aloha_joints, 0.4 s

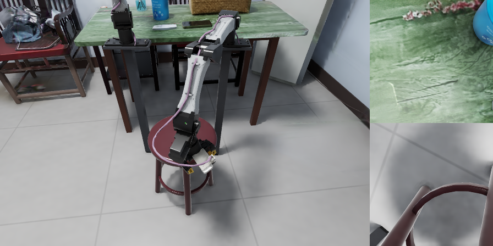R joints 161 186 133 -44 -18 -56, -433 -128 -293, 2 -33 -94, -58 77 -28, 93. L joints 12 77 97 -82 7 11, 280 268 314, 47 -2 -88, -2 -100 1, 94. Camera -982 -116 427, 73 7 -68, 7 -100 -2
[0.208, 1.348, 1.693, -1.436, 0.115, 0.192, 1.00, 2.802, 3.255, 2.314, -0.768, -0.306, -0.984, 0.98]

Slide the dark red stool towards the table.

[0.208, 1.348, 1.693, -1.436, 0.115, 0.192, 1.00, 2.787, 3.342, 2.369, -0.749, -0.298, -0.998, 1.00]
